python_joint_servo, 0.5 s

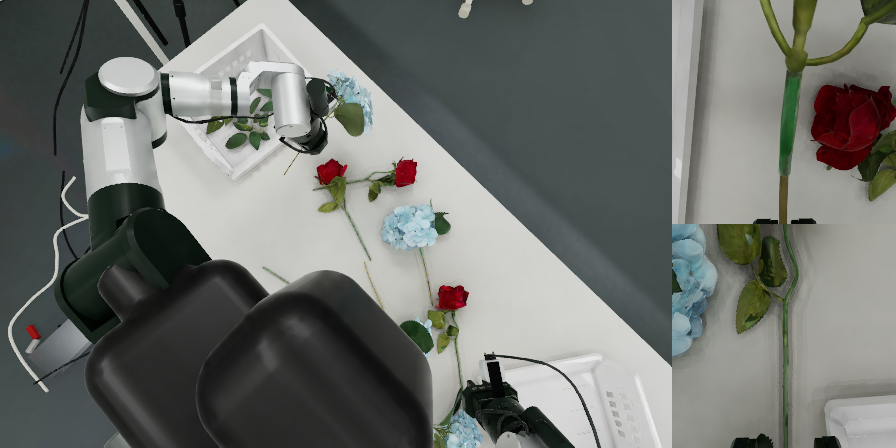R joints -15 -89 43 -108 -80 28 -120, 245 -363 140, 19 25 -95, 80 -60 0, 23. L joints -47 73 -47 -97 67 67 45, 360 338 182, 10 2 -99, 13 -99 0, 3. Camera 153 20 1056, 13 13 -98, 72 -69 0
right.servo_j([-0.255, -1.552, 0.744, -1.878, -1.403, 0.492, -2.102])
right.gripper.move(0.023)
left.servo_j([-0.826, 1.277, -0.813, -1.694, 1.165, 1.171, 0.786])
left.gripper.move(0.003)

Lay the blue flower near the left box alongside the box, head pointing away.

right.gripper.move(0.024)
left.servo_j([-0.860, 1.223, -0.827, -1.541, 1.196, 1.138, 0.978])
left.gripper.move(0.000)
